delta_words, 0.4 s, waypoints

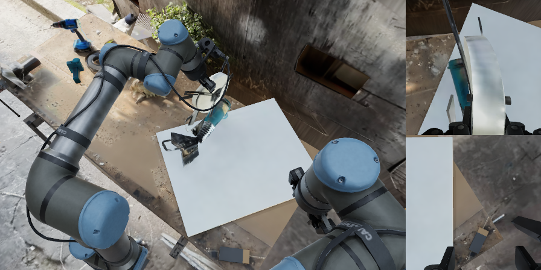R 241 644 170, 16 98 6, 34 0 -94, 65. L 20 776 644, 35 92 17, 63 -10 -77, 28. Camera 1200, 0 87 50, 100 0 0

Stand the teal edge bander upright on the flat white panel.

R open 1 L right 86 down 23 near 9 cw 9 close 28
